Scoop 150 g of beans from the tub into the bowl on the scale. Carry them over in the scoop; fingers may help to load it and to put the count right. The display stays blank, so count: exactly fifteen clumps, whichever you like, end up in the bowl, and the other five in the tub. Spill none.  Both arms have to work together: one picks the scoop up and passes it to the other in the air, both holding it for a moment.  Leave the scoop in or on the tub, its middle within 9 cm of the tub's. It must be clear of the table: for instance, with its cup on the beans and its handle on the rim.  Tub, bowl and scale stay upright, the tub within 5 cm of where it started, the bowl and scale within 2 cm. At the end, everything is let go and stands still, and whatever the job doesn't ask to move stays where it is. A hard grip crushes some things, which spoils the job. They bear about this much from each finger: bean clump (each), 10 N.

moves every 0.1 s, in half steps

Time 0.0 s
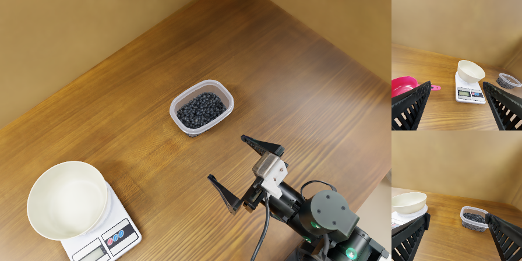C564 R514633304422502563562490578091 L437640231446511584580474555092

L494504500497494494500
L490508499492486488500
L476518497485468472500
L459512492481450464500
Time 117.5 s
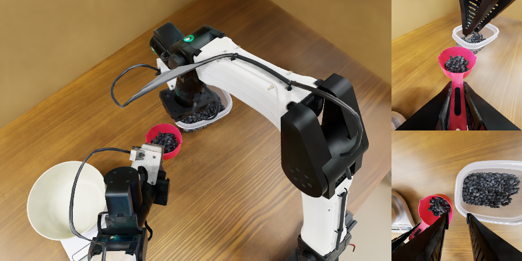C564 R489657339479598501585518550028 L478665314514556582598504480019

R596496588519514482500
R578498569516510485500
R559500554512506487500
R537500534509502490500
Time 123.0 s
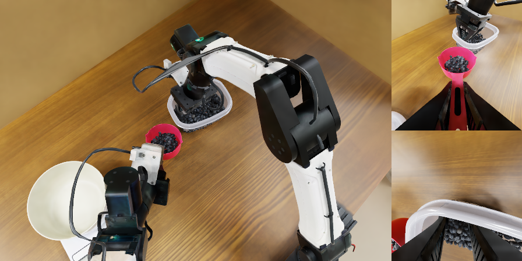C564 R491675355472596498577524559028 L478665314514556582598504480019

R511528461461594489500
R519528471468594484500
R527526479475588480500
R525526490492532482500
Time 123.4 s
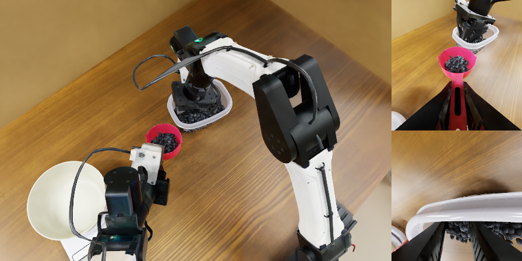C564 R490676354472596497594528519028 L478665314514556582598504480019

R521524500508482485500
R514520497514452491500
R508516491514442494500
R509516490508456494500
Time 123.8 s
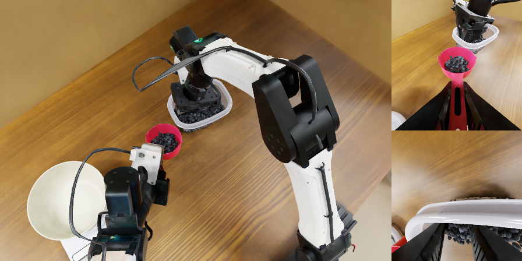C564 R490676354472596497591528531028 L478665314514556582598504480019

R511516488504470493500
R511516488501482493500
R509514490501488493500
R511508491501492493500
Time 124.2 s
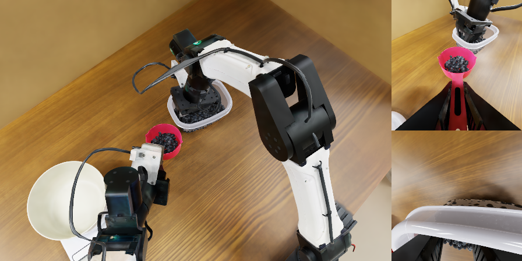C564 R490678353473596495587526541028 L478665314514556582598504480019

R510498492503494494500
R508496494504496496500
R507496495
R507496495
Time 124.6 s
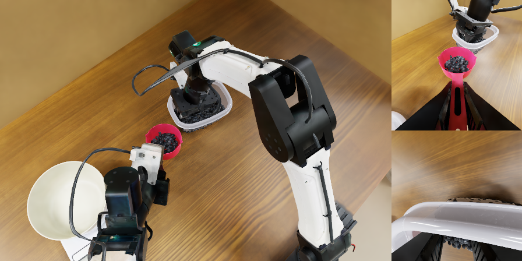C564 R491679353475597495587525543028 L478665314514556582598504480019

R504496498
R503496500
R503496500
R501496501
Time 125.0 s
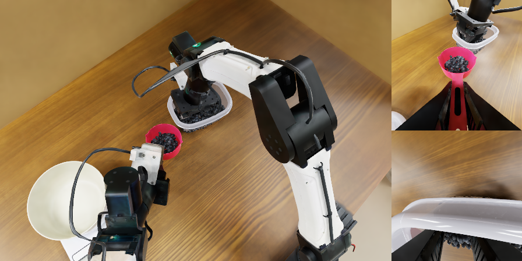C564 R491679352476597495587524544028 L478665314514556582598504480019

R501496501
R500496503
R500496503
R500496503
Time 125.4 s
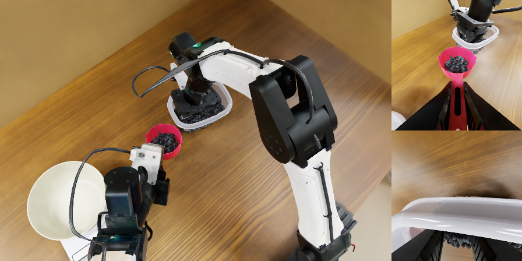C564 R491679352476597495587524544028 L478665314514556582598504480019

R499496501
R499496501
R500496503
R500496503499500501491
R499496501499500501491
R496496504500500503495
R496496504
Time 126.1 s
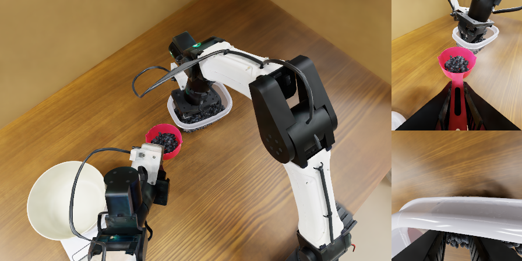C564 R492679352477597496587523544020 L478665314514556582598504480019

R496496504
R497496503
R493472507506500505500
R488448513510500509500
R489412515519500512500
R488380516525500514500
R507380493524498498500
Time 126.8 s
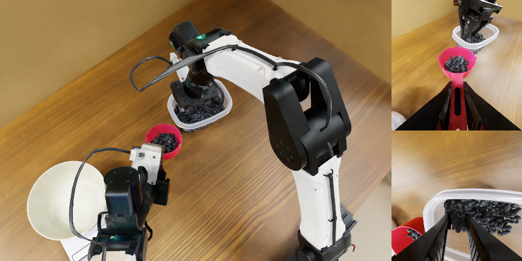C564 R491670353473596501586524545020 L478665314514556582598504480019

R526398469520498481500
R528440469517496472500
R526468478514496472500
R521490492509500478500
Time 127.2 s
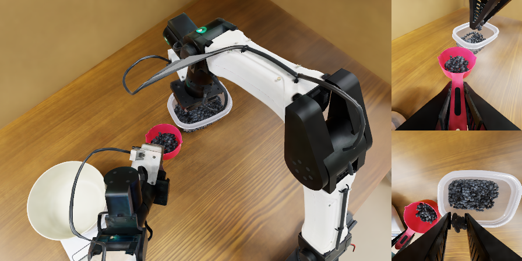C564 R495658346483598506587512549020 L478665314514556582598504480019

R513496501508502485500
R506494505508502494500
R502494504507500495500
R499494501506500497500
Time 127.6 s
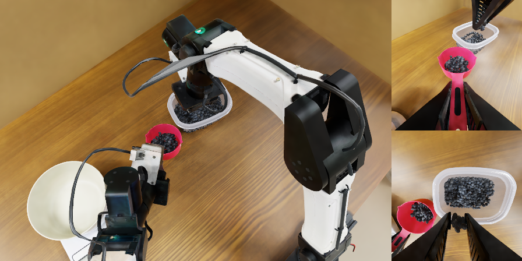C564 R497658347487599507587508548020 L478665314514556582598504480019

R499494501
R499494501
R499494501
R499494501
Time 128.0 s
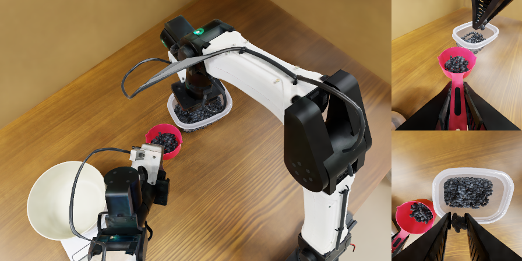C564 R497657347488599509587506548020 L478665314514556582598504480019

hold
hold
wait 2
R485498489497496503500
R474496479497494506500
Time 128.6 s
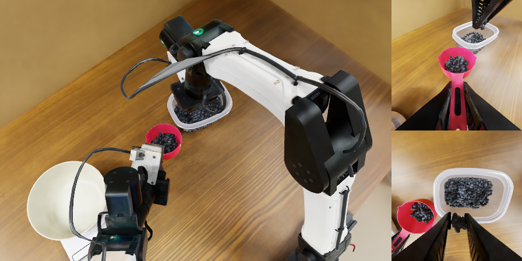C564 R496657346488599509587506549020 L478665314514556582598504480019

R441494449492488512500
R417490424485482516500
R409504406478480518500
R409514401471480517500
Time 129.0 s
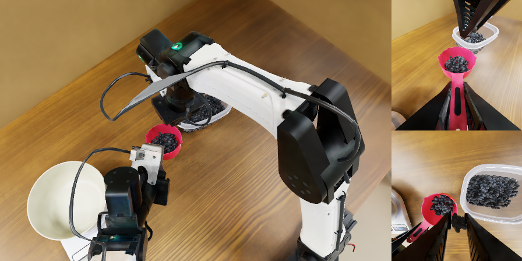C564 R484656335482598504581513557020 L478665314514556582598504480019

R442532430472488510500
R467548459476494502500
R488548484481500497508
R492544490486500495508
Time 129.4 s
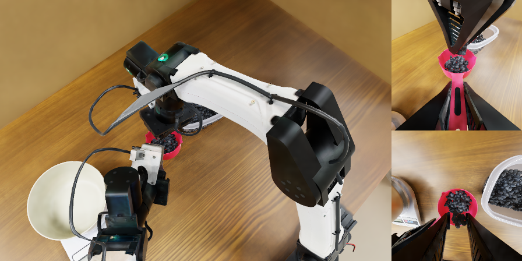C564 R479658329480598496578518559026 L478665314514556582598504480019

R494532492489500498500
R493526493490500499500
R493526493490500499500
R493526493490500499500
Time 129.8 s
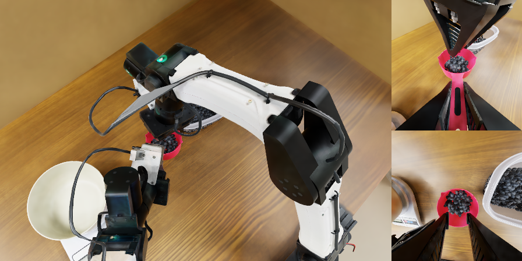C564 R479660328480598494579519559028 L478665314514556582598504480019

R497488497497500506500
R500444503505502513500
R508438515509504511500
R518440527512506511500
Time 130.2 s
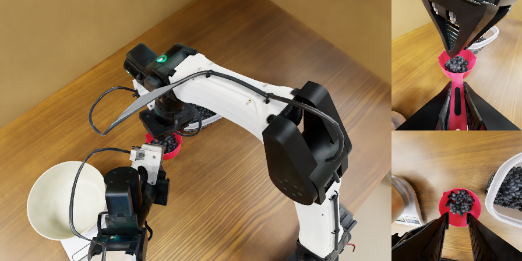C564 R479658328479597494578521559028 L478665314514556582598504480019

R539450555516512506500
R563458579518518501500
R584470595521520495500
R594476599524518489500
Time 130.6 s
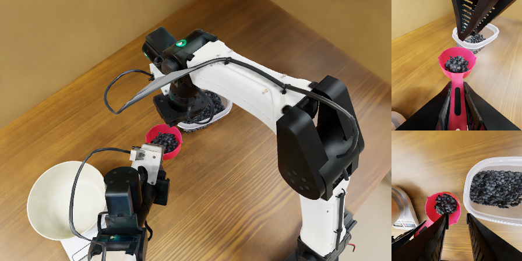C564 R486657336478598498583520552028 L478665314514556582598504480019

R598484595523516486500
R598490592520514484500
R578492572516510485500
R562494554514506488500
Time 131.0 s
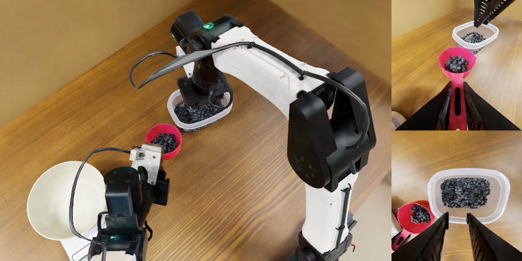C564 R500657349485599507589511543028 L478665314514556582598504480019

R537494537511502491500
R522494526510498492500
R516492520508498494500
R515494519507498495500
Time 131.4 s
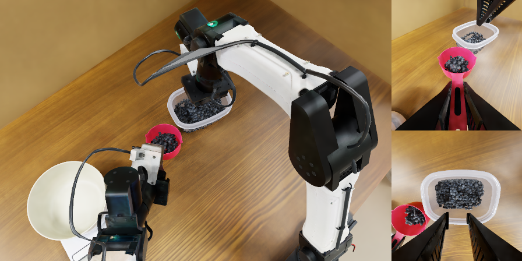C564 R501657351487599508590509543028 L478665314514556582598504480019

R514494518507498495500
R514494518507500495500
R512494516506500497500
R508494512
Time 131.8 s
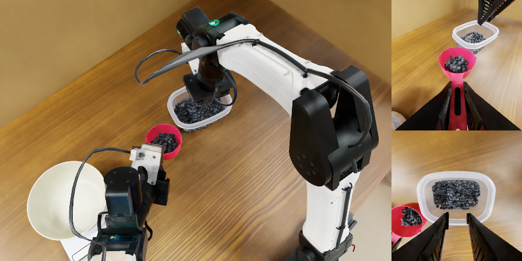C564 R503657352488599509590506544028 L478665314514556582598504480019

R503494508
R499496504
hold
hold
